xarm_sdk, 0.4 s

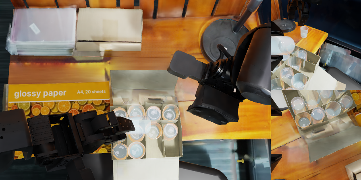R 351 -111 158, 3 19 -98, 96 -29 -3, 69. L 240 71 207, 22 -75 -63, -42 51 -75, 38. Camera 156 39 990, 23 2 -97, 9 -100 0
right.set_servo_cartesian([351.2, -111.2, 157.5, -178.3, -10.7, 73.1])
right.set_gripper_position(563)
left.set_servo_cartesian([239.8, 70.6, 207.2, -129.7, -11.8, -154.3])
left.set_gripper_position(307)

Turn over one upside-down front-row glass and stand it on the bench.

right.set_servo_cartesian([328.3, -47.5, 180.4, -175.7, -35.3, 79.1])
right.set_gripper_position(568)
left.set_servo_cartesian([264.4, 129.4, 205.3, -106.8, -6.9, -168.5])
left.set_gripper_position(204)
